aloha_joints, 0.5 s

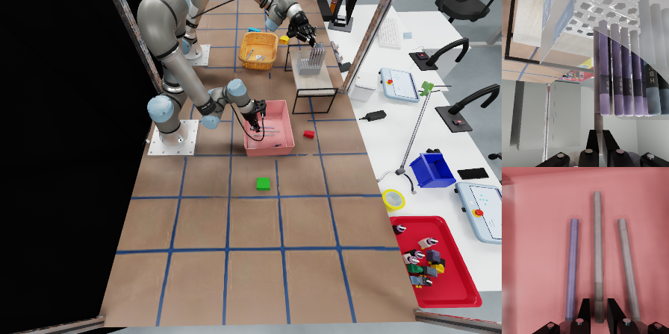R joints 77 -75 144 -179 -87 -9, 459 -327 20, 34 -2 -94, -5 -100 0, 17. L joints -92 -125 -88 -2 36 -150, 749 -4 313, 46 -82 -34, 87 49 0, 7. Camera 420 -1111 979, 0 49 -87, 100 -1 -1
[-1.609, -2.184, -1.537, -0.028, 0.637, -2.627, 0.08, 1.342, -1.316, 2.509, -3.117, -1.514, -0.163, 0.20]

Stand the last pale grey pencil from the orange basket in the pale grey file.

[-1.609, -2.184, -1.540, -0.026, 0.637, -2.627, 0.20, 1.342, -1.315, 2.509, -3.119, -1.515, -0.163, 0.00]
